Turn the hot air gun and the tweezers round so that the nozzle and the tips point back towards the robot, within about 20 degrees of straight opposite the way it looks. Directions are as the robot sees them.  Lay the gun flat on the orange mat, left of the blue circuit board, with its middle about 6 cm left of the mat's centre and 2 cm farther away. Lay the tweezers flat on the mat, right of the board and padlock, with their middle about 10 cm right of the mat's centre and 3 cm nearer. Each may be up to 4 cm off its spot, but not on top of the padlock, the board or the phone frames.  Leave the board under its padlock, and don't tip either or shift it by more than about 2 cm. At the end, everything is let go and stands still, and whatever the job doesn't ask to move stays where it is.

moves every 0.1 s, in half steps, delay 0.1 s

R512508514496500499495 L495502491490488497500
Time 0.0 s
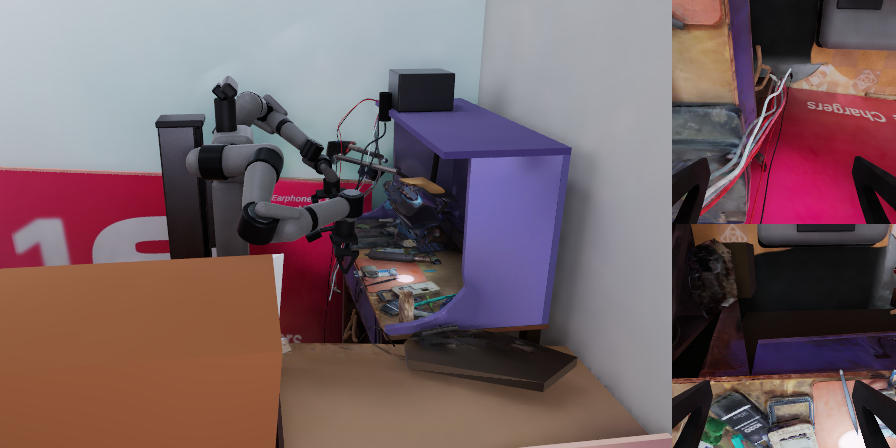C520 R511673647496600504487495599090e463615578 L503671739503600503402504482089e440584782

R526516526494498497495 L489506478481478493500
R539518536494498497490e541528536 L485508476479472491494
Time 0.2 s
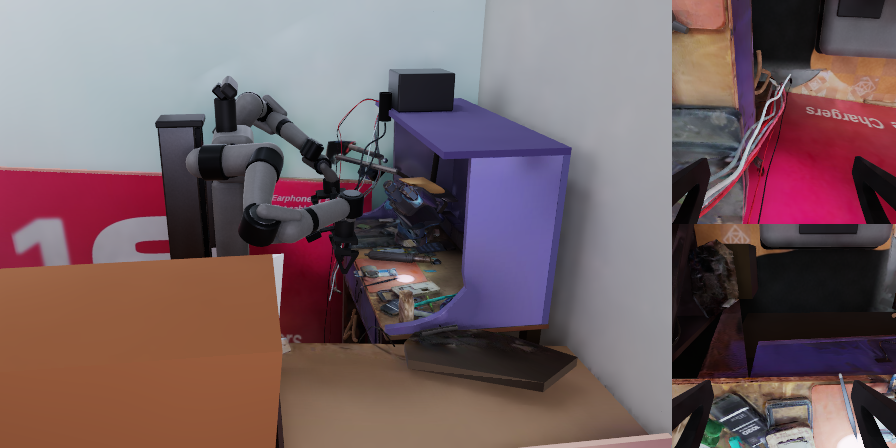C520 R511675648495600502485497599086e464617579 L503671737505600499403505478089e439585782

R548514533493500495494e547510537 L481512477479470491494
R550510532493500493491 L485510476481470491493e488492502
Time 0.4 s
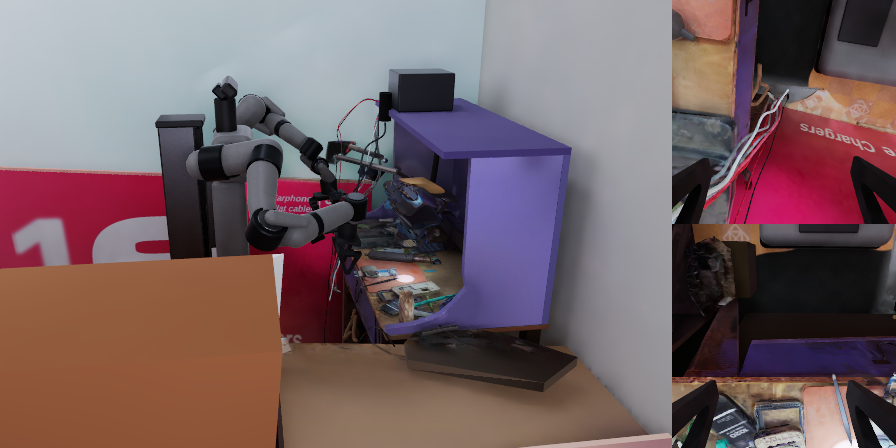C520 R514678653495600499484500599078e469621584 L502672734511599490407507465083e437586783

R548512531493500493494 L485512478481470491500e492486499
R539520534493498495489e541506538 L502508476487468492494
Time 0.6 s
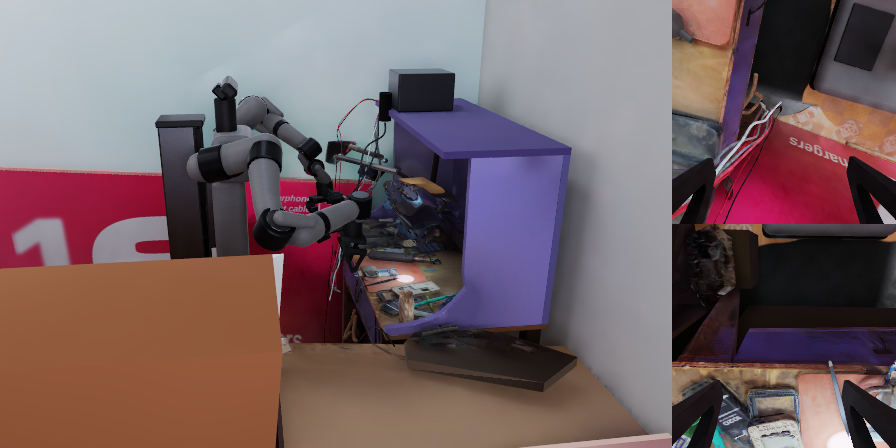C520 R518678655497600498484502599074e472622586 L499674733512598487410505456081e436586783

R539520536493496493493e541500538 L516506472493466495500
R545514535496494489487 L519514466499468510493
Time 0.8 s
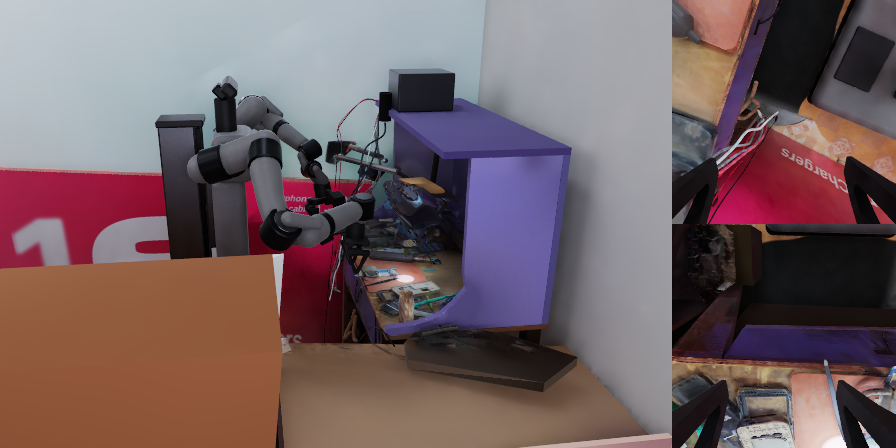C520 R522681659499600493482506598065e476623591 L501674731518597485418506442077e438588783

R543516537498492490491 L528518464503472519495e582556478
R535524536499490492486e531502537 L540512461507478521494e596548464
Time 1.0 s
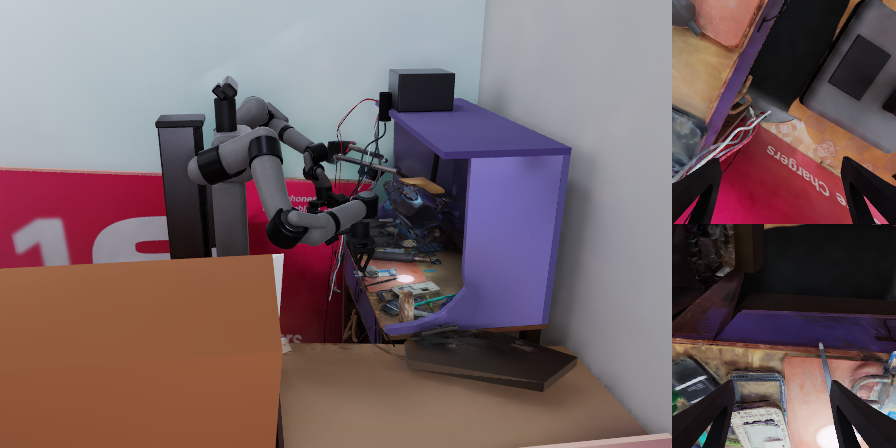C520 R525682662503600493481507598058e478624594 L501676729514598487424502435073e442592782

R535526534499488492491e530492533 L544508464509484524500
R542518528504488488488 L546508464508484525495
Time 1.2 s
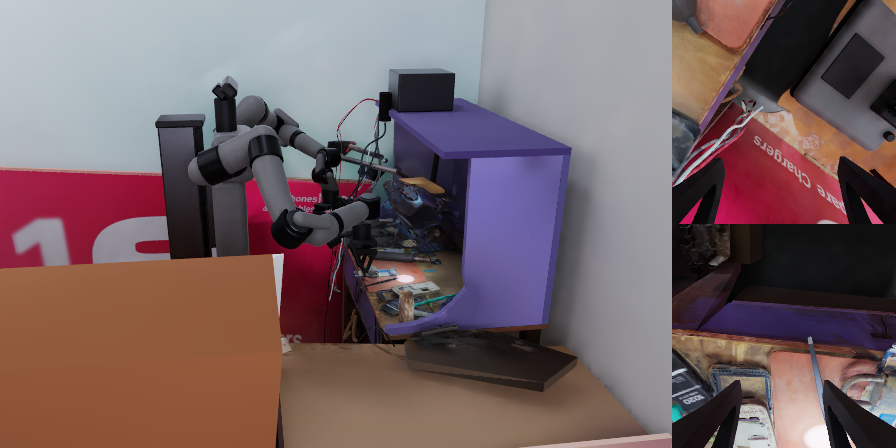C520 R527685665505600492477509597049e481625597 L504678727505599491430497429070e451597779

R542518528506488489493 L549510469509482524500e597470429
R536522528507488493490e519500525 L552512475511482522493
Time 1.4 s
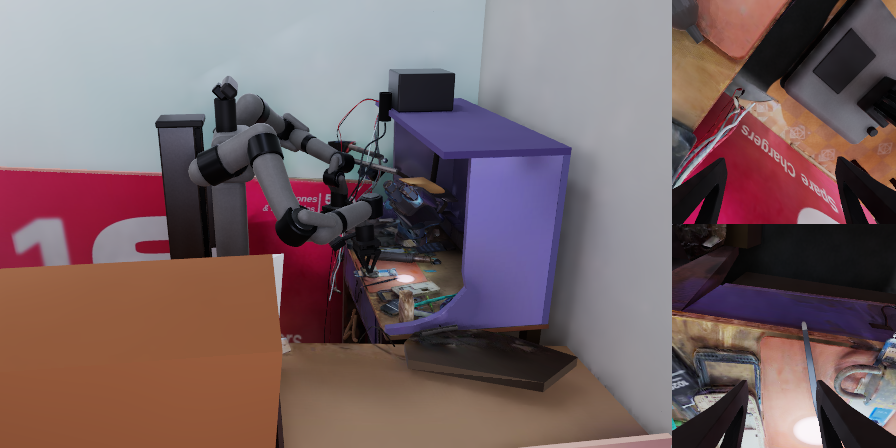C520 R531686668510599494472509596041e483625600 L508680725495600494436492423067e460599773

R535524525509488493494e519496525 L564510479512478518495
R536518519507488493491 L567516484512478512492e576474412
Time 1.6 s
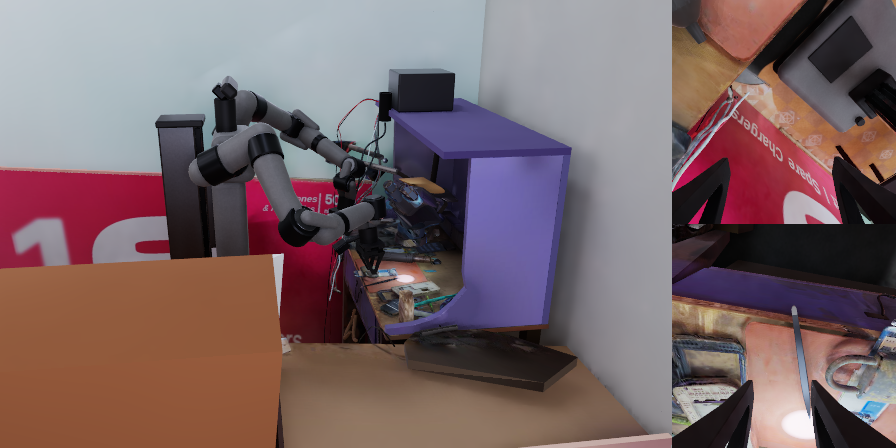C520 R535690671513599498467506594033e485626603 L514682724485599498446490416061e471594764

R532514519509490495495 L554524490513482508495
R526512514507492497500 L544520490510486503500
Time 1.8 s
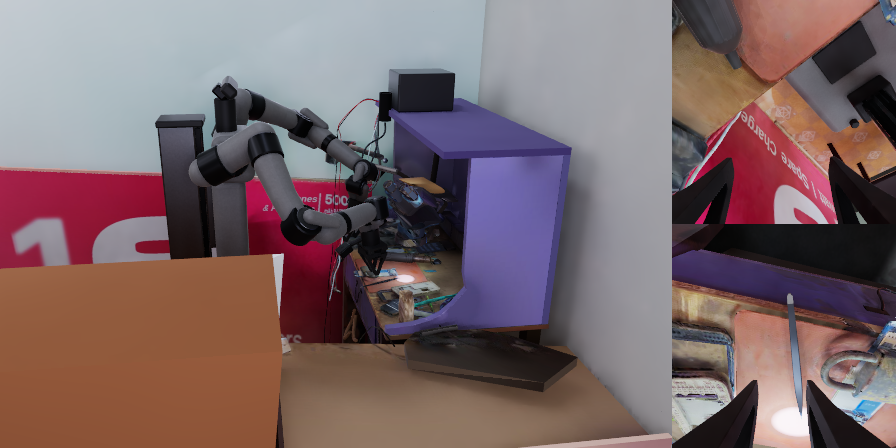C520 R537691673515599500464505593029e486626605 L519684725483598502451493413058e476593758

R517512509504494499495 L531520493508488503494e532500446
R509516507504496501495 L525518496508492501494
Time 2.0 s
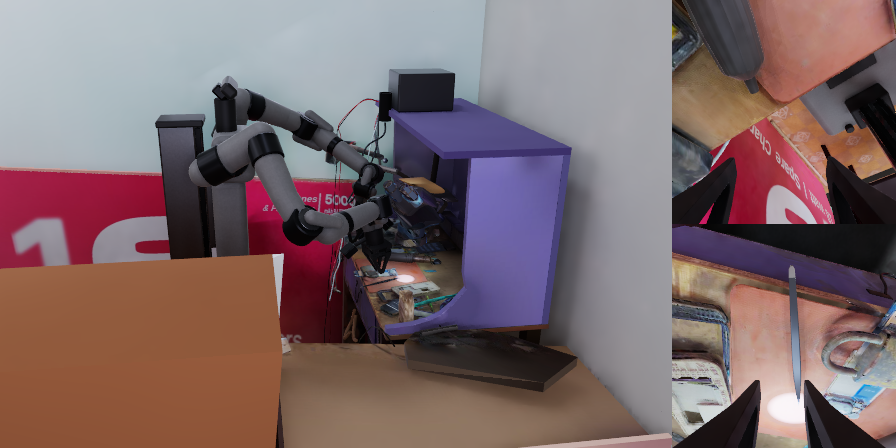C520 R540691675517598503461504592027e487627607 L522687725481598503457495410055e479593753

R510514503 L525512494506494501500
R508514501502498500500 L520510491504494501500
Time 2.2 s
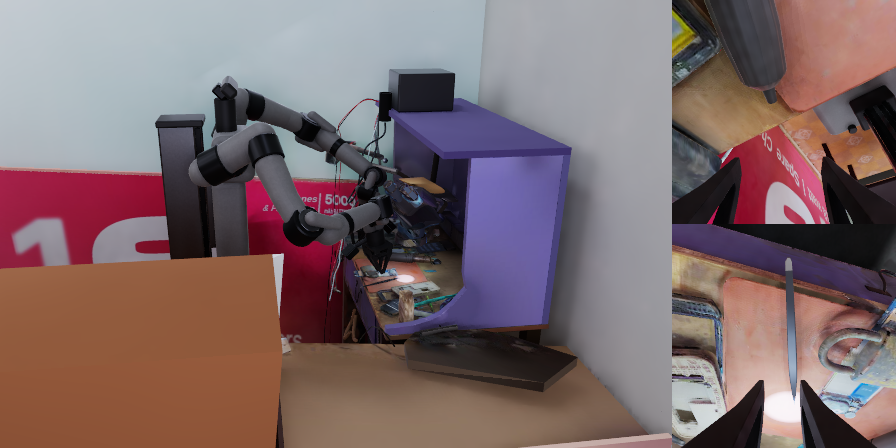C520 R541692676518598504460503592023e487628608 L526689726480598506461498408050e482594748

R508510501 L516510490e516488462
R506510501504500501500 L511508494502498500500e514482462
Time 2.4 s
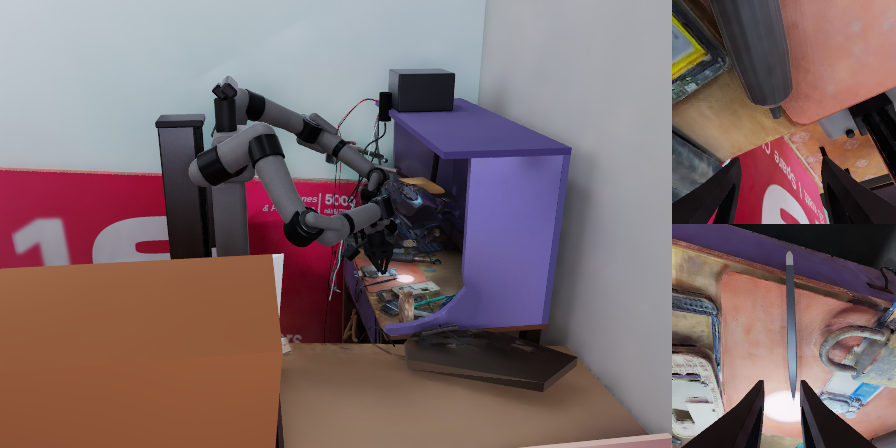C520 R542692676518598505459503591023e487629608 L526690726480598507462498407050e483594746

R504510501 L515500492502498498500
R502510498502500502500 L518498487500498498500
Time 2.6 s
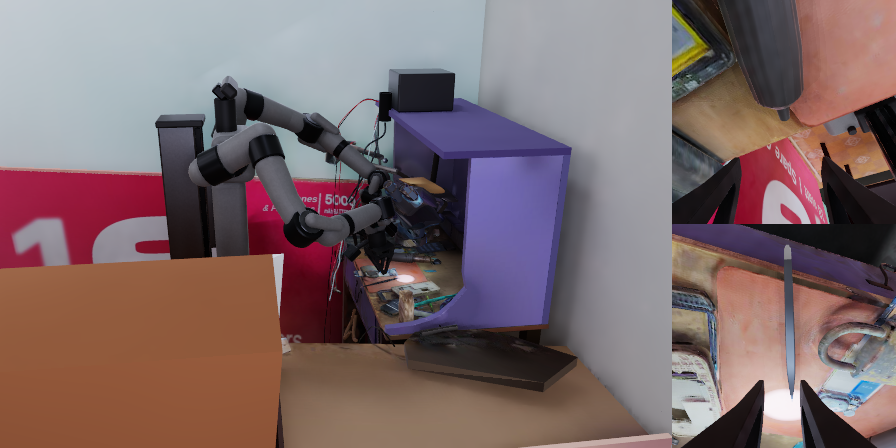C520 R543692676519598506459502591023e487630609 L527691727479597508463500407050e484593743

R502508500502498502500 L511504492502498498500
R506508499 L507506491e509490465
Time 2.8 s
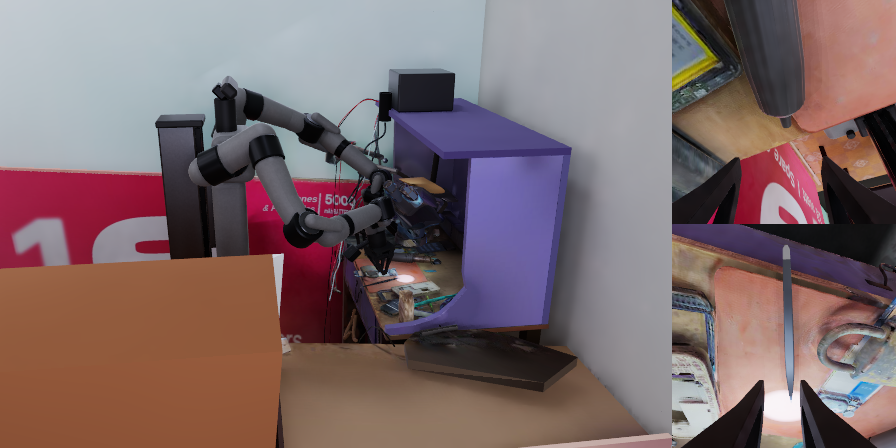C520 R543692677518598506458502591023e487630609 L528691727479597508465500406050e485593741

R507508497 L507504493502498500500e510484461
R500510498 L510496489
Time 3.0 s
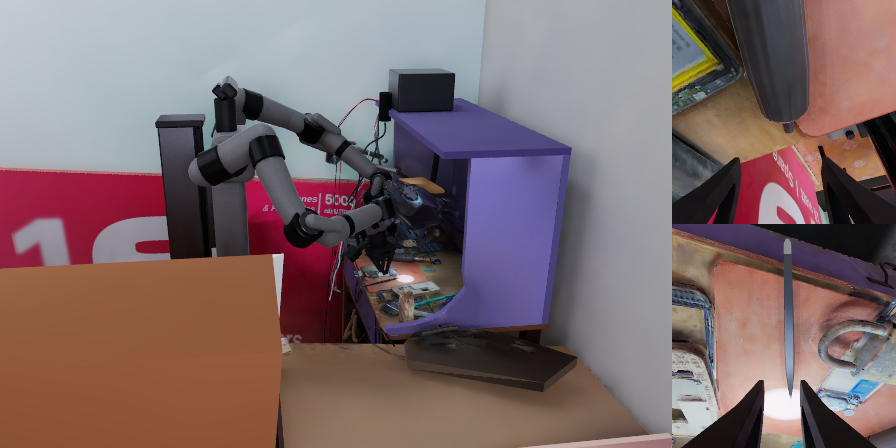C520 R543693677518598507458502591023e487630610 L528693729478597510466502406050e485592738

R500508498 L511492483
R501508496 L502498488
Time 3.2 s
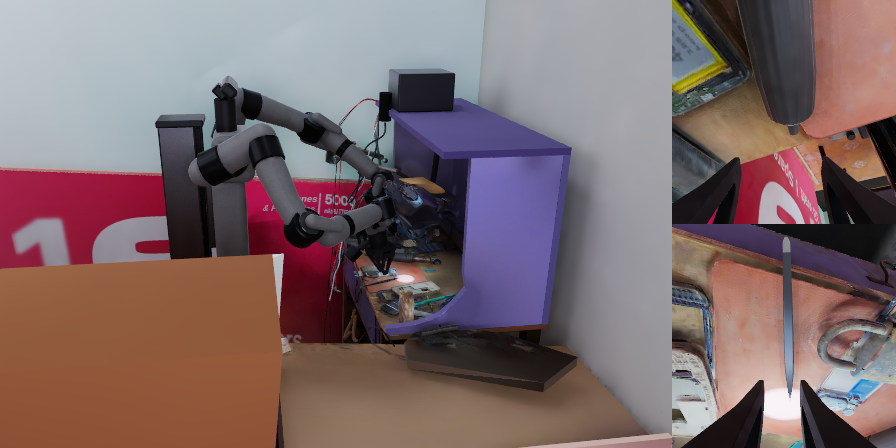C520 R543693677519598507458502591023e487630610 L529691728479597510467502406050e486592737

R501508496 L501500490
R501508494 L501500490
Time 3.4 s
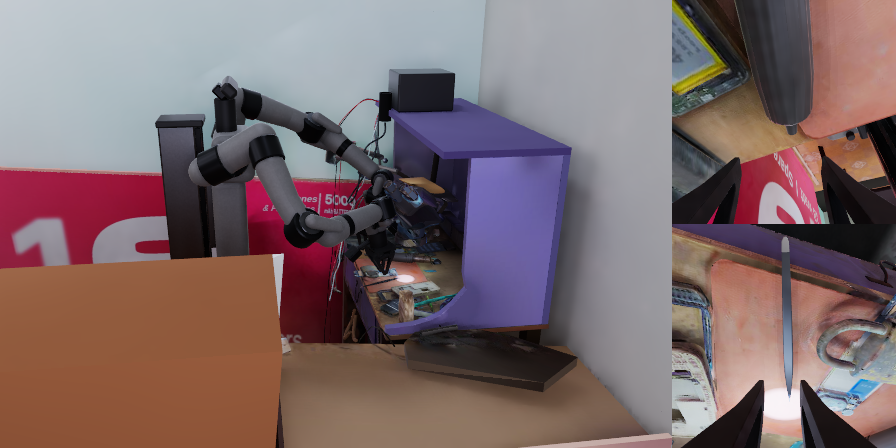C520 R543693677519598507458502591023e487630610 L529691727479597510467502406050e486591737

R501508494 L501500492
R500504498 L501500490
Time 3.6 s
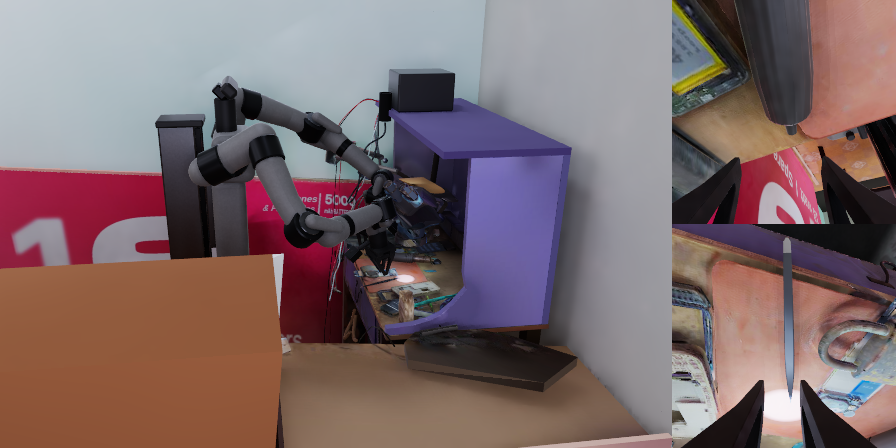C520 R543693677518598507458501591023e487630610 L529691727479597510467502406050e486591737

R500504498 L501500490
R501504496 L501500490
R501504496 L501500490
R501504496 L499500490
R500504498 L501500490
R500504498 L501500492
R500504498 L501500490
L501500490
L501500492
L501500490
L501500490
L499500490
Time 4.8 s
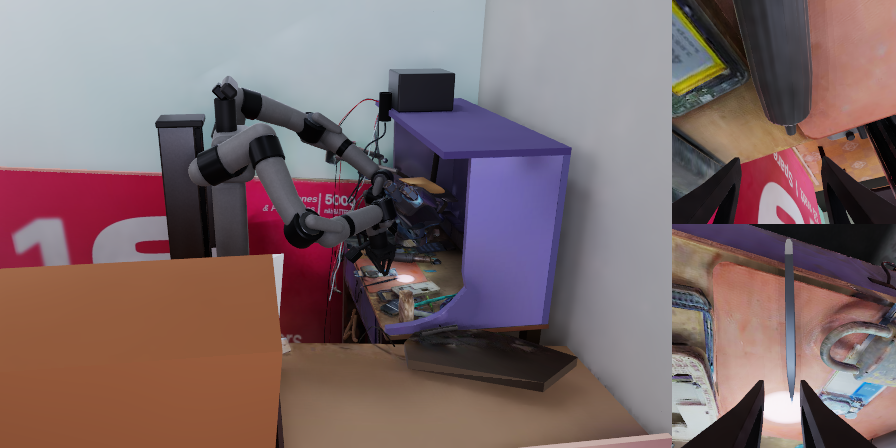C520 R543693677518598507458501591023e487631610 L529691727479597509467502406050e486591737

L499500490
L501500492
L501500492
L501500492
L501500492
L501500492
R500502502500498500500 L501500492
R499506504 L501500492
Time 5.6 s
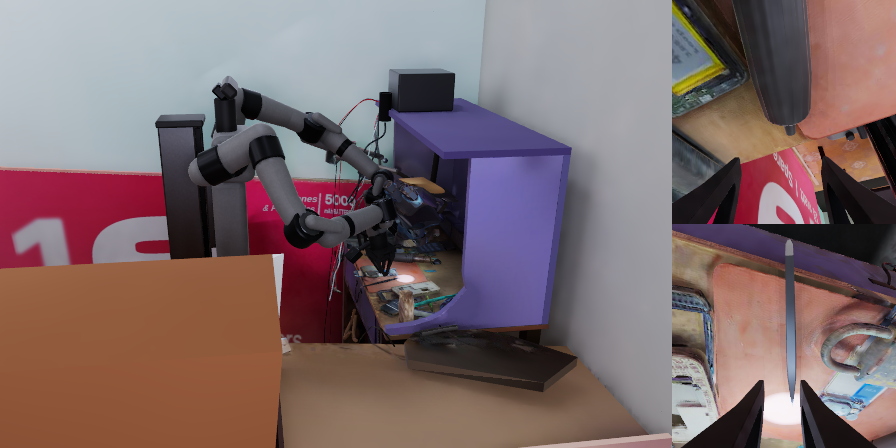C520 R544694677518598507458501591023e487631610 L530691727479597509466502406050e486591737

R499510506498498502500 L499500496
R497510506 Le503488482
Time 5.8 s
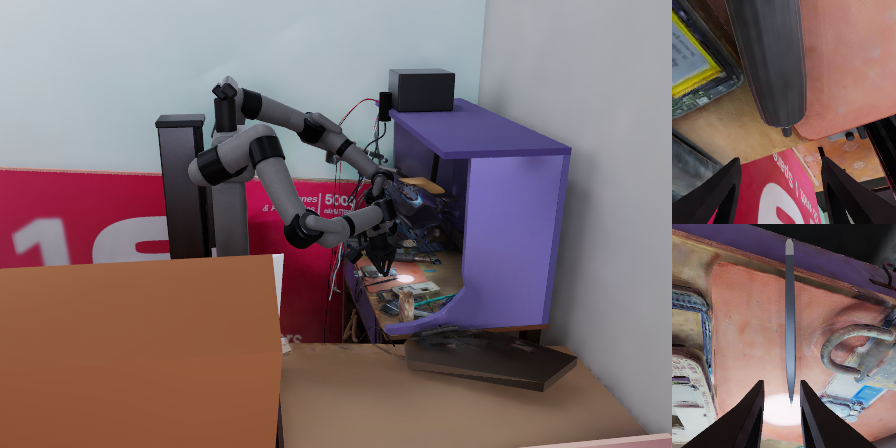C520 R544694677517598507458501591023e487631611 L530691726479597509466502406050e486591736

R499508506498498502500 Le501486478
R501506504 L508496497
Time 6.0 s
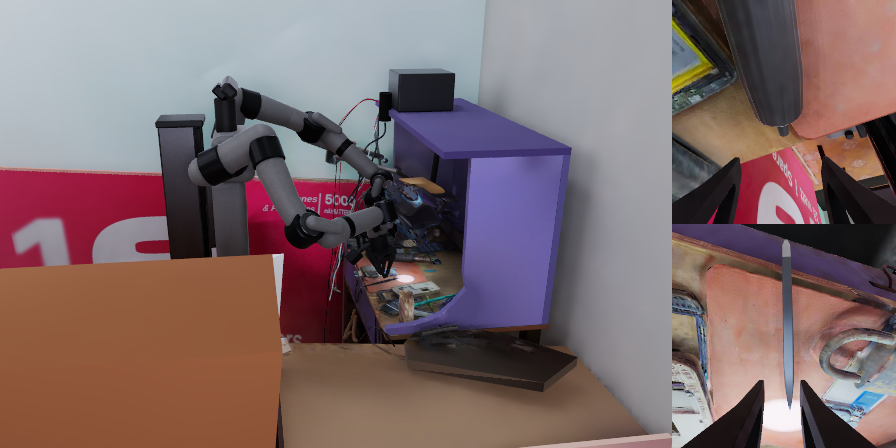C520 R544695677517598506458501591023e487632612 L528692727478597509466501406050e486591735

R501506504498498502500 L509494495
R501506504497498504500e513484508
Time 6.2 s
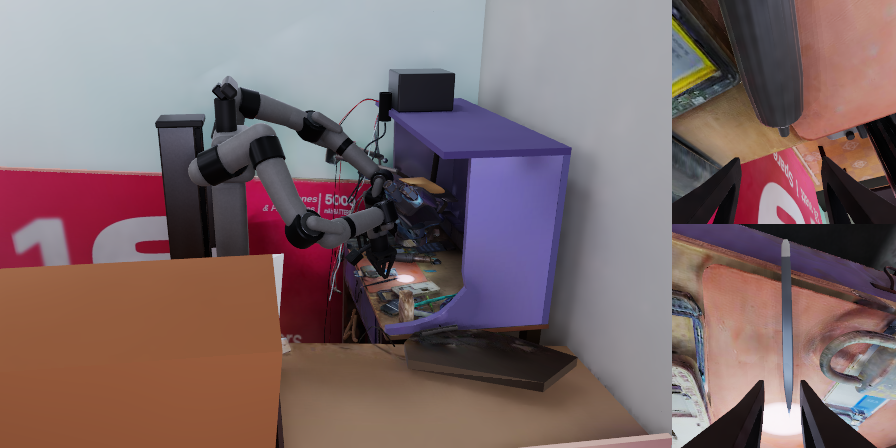C520 R544696677516599506457502590023e487632613 L529692726479597509466502406050e486590734

R501508504e515484510
R508504503496498499500
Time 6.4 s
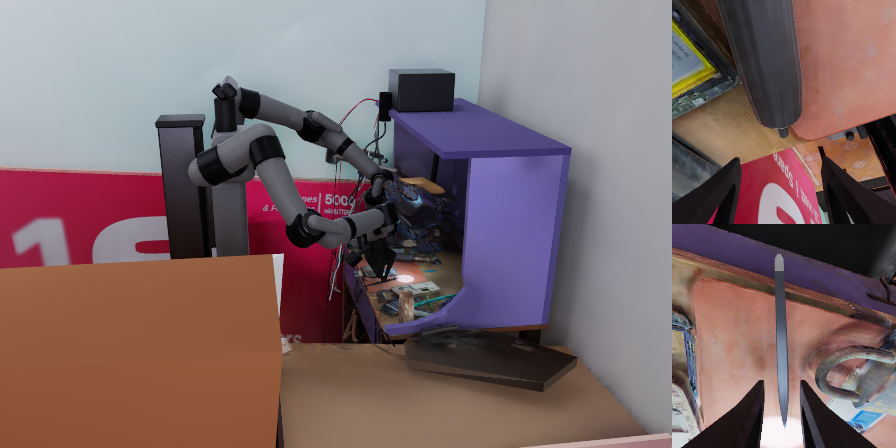C520 R542699678513599505456501590023e488631613 L529692726479597509466502406050e486590734

R509500505498498500500 Le500490486
R505502507 Le500490484
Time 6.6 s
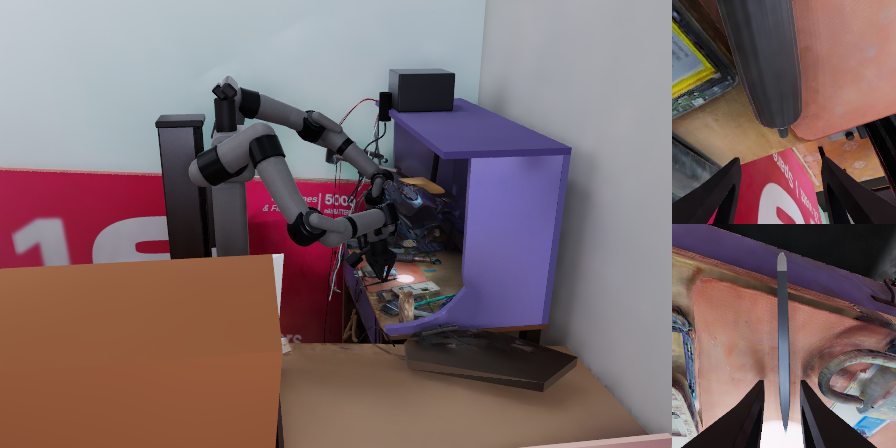C520 R543699678513599504456502590023e489631614 L529692726479597509466501406050e486589733

R503504505 L506496499
R504506503 L507496493
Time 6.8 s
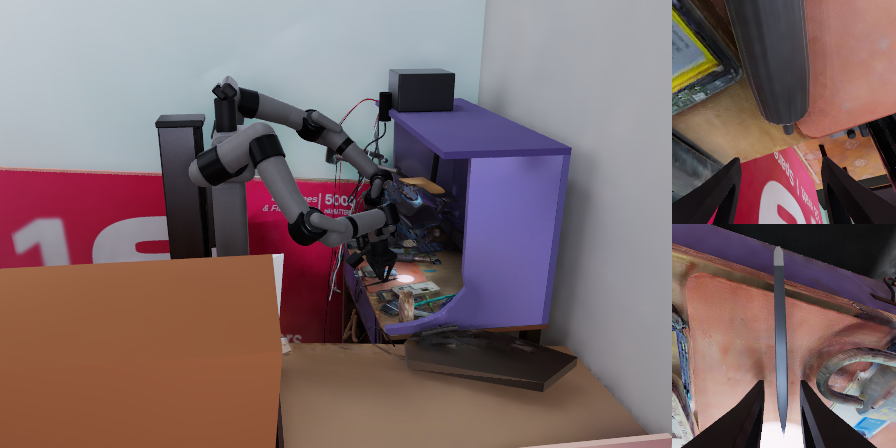C520 R543700678513599504456502590023e489631615 L529692727479597510466502406050e486589732

R500508500e506490503 L503498496
R500506500e508488501 L502498498
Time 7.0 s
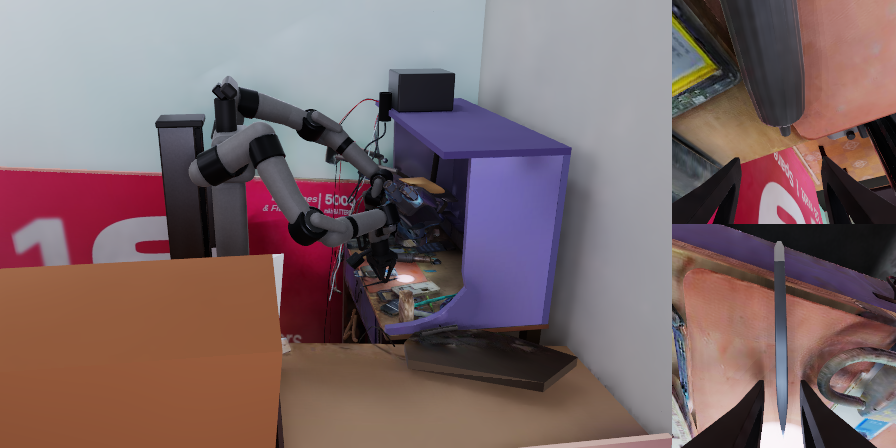C520 R543701679512599505455501589023e489631616 L529692727479597510466502406050e486589732

R502508498 L502498498
R503510496 L504498499
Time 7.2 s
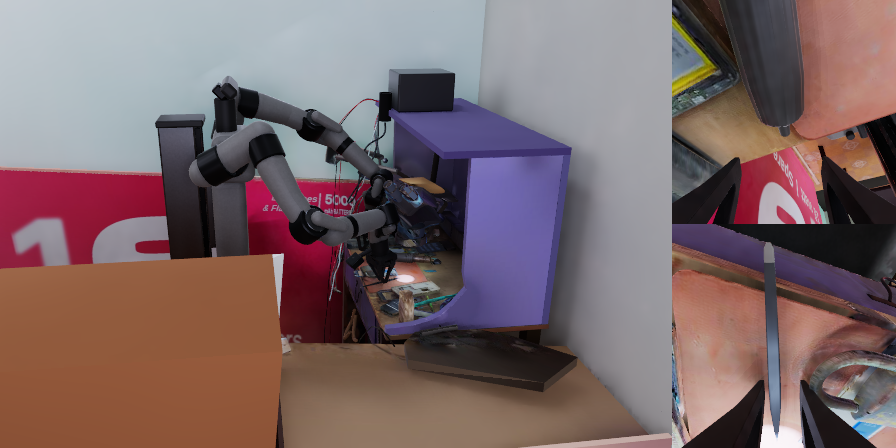C520 R543701679512599506455501589022e490630616 L529692726479597509466502406050e486589732

R500500500500500500500 L500500500
R500500500
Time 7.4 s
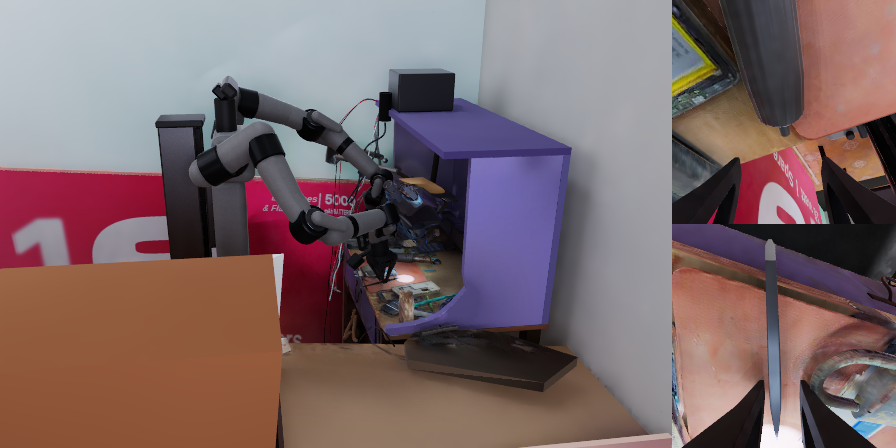C520 R543701679512599506455500589022e490630616 L529692726479597509466502406050e486589732

hold
hold
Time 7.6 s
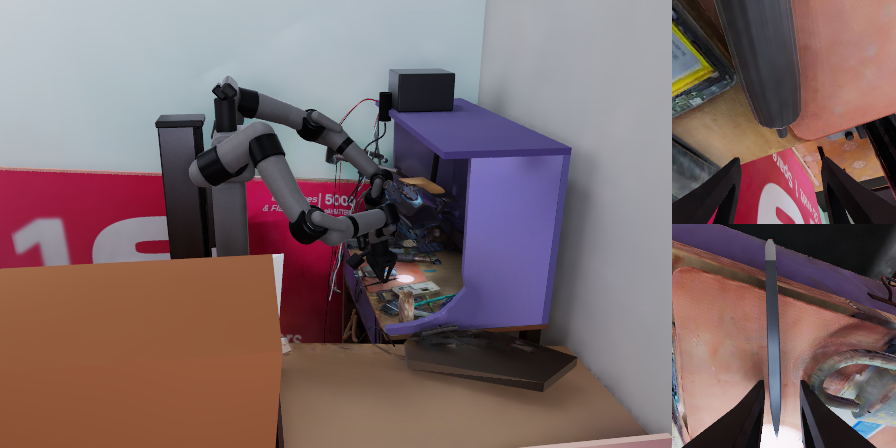C520 R543701679512599506454500589022e490630616 L529692726479597509466501406050e486589732

R500500500500500500492 L515508494498494498500
R500500500500500500492 L530516488497488495500
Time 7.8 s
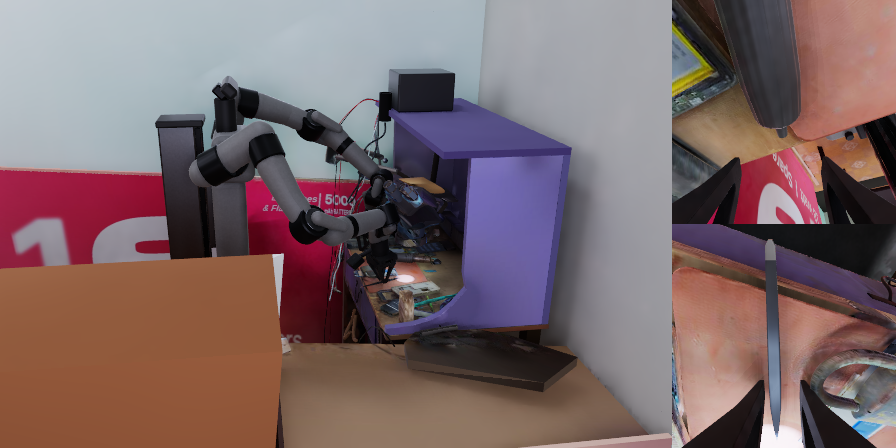C520 R543701679512599506455500589021e490630616 L529692726479597509466501406050e486589731

R500500500500500500481 L536522487497486493500
R500500500500500500486 L530526478495488495500
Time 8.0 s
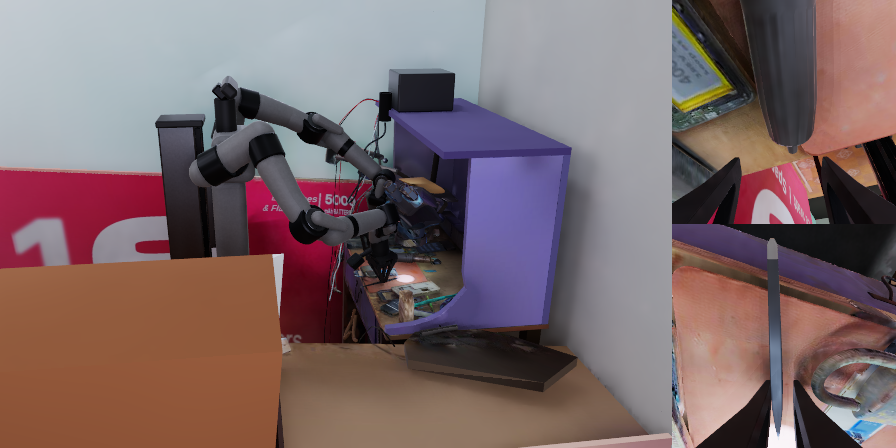C520 R543701679512599506455500589010e490630616 L533693726481598507472502404050e487591730

R500500500500500500494 L531526480494488497500
R500500500500500500494 L533526485496488497500
